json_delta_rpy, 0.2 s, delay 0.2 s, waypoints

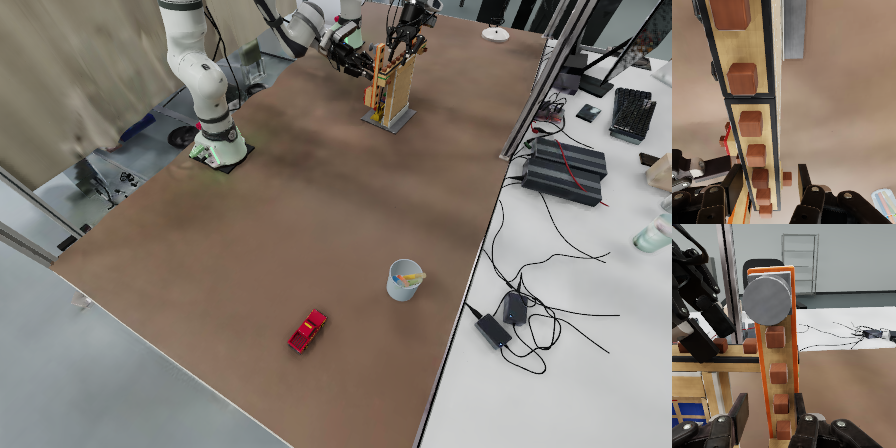R 426 -112 250, 96 -10 -26, -10 -99 2, 43. L 490 -57 290, -5 -51 -86, 99 -12 2, 50. Camera 850 -1135 850, -29 50 -82, 87 49 -1

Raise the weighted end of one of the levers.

{"right": {"position": {"x": -13.4, "y": -5.1, "z": 7.8}, "rotation": {"roll": 0.8, "pitch": 0.3, "yaw": -1.5}, "grip": 0.50}, "left": {"position": {"x": -4.6, "y": 8.8, "z": 6.1}, "rotation": {"roll": 1.0, "pitch": 0.8, "yaw": -0.2}, "grip": 0.56}}
